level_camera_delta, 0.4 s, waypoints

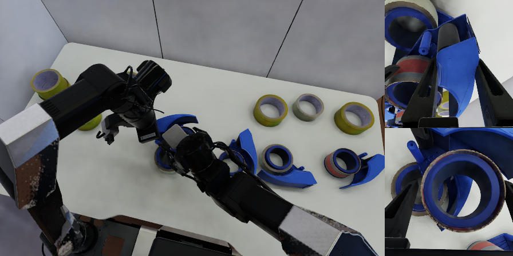R -26 566 224, -39 61 69, 75 -24 62, 90. L -100 560 263, 17 97 16, -26 -11 96, 39. Camera 690, 0 91 42, 100 0 0

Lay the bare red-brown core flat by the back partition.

R504506502498499501501 L500500500500501500461
